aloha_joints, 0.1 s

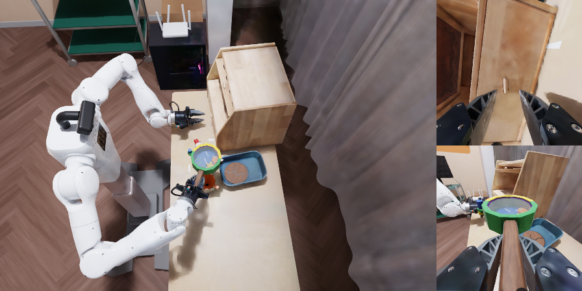R joints -76 -29 71 -106 44 22 48, 436 -130 235, 34 84 -42, 93 -38 0, 24. L joints 45 -25 14 -100 -16 26 57, 470 302 85, 99 3 -17, -16 -20 -97, 39. Camera 472 -586 1431, 5 46 -89, 100 -9 1
[0.792, -0.439, 0.245, -1.744, -0.285, 0.456, 0.993, 0.45, -1.322, -0.503, 1.245, -1.858, 0.764, 0.391, 0.846, 0.28]

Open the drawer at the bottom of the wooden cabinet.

[0.791, -0.439, 0.245, -1.744, -0.285, 0.457, 0.993, 0.46, -1.323, -0.503, 1.246, -1.858, 0.765, 0.390, 0.845, 0.00]
